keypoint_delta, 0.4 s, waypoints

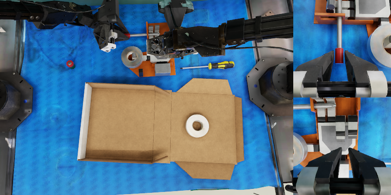R 72 696 305, -4 95 31, 100 3 5, 10. L -75 741 381, 71 70 4, 7 -2 -100, 13. Camera 771, 0 98 21, 100 0 0

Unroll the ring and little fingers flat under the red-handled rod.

R501520497509502501500500501 L500500500498500512500500486
